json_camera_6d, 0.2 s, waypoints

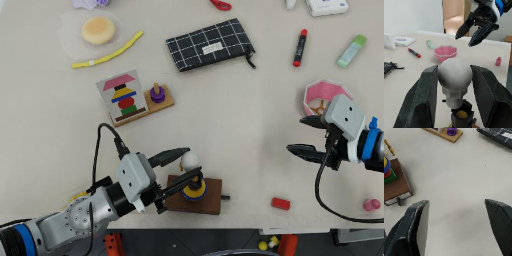R 193 13 549, -71 -13 70, 51 -78 37, 59. L -5 53 481, 86 -44 24, 50 79 -35, 31. Camera 671, 0 -44 -90
{"right": {"position": [0.193, 0.013, 0.549], "rotation": [-0.492, -0.617, -0.614, 0.507, -0.776, 0.374], "gripper": 0.059}, "left": {"position": [-0.005, 0.053, 0.481], "rotation": [0.038, -0.420, -0.907, 0.503, 0.792, -0.346], "gripper": 0.031}}

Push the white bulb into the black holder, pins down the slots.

{"right": {"position": [0.193, 0.013, 0.549], "rotation": [-0.497, -0.618, -0.610, 0.504, -0.777, 0.377], "gripper": 0.059}, "left": {"position": [0.002, 0.059, 0.475], "rotation": [0.011, -0.431, -0.902, 0.495, 0.786, -0.370], "gripper": 0.000}}
